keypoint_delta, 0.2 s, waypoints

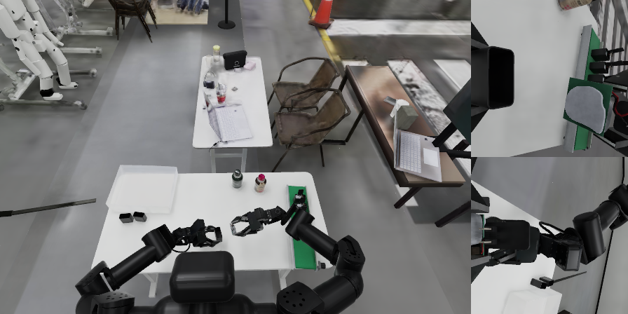R 29 1091 453, -90 40 -15, -24 -17 96, 46. L -61 1210 462, 82 52 23, 28 0 -96, 56. Camera 1307, 2 78 62, 100 -3 0

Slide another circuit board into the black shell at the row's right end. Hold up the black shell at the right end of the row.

R498502495484486549508503462 L512497502490501531515500453
